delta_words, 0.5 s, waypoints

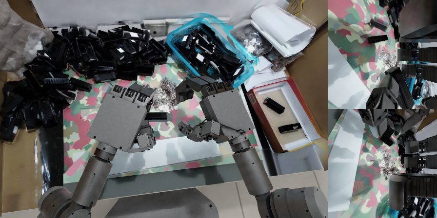R 122 501 192, -57 82 9, -15 1 -99, 51, tips -59 -61 140, -71 -119 138, -47 -137 137, -6 -90 64. L 19 533 190, 39 91 16, -9 -13 99, 16, tips -57 95 115, -59 121 117, -31 132 119, -11 105 34. Camera 655, 12 92 36, 99 -13 0

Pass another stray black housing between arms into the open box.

R left 8 down 6 near 4 tipaway 7 cw 1 tipleft 1 open 3t500500500m500500500r500500500 L left 1 down 2 near 1 tipaway 0 close 1t500500500m500500500r500500500
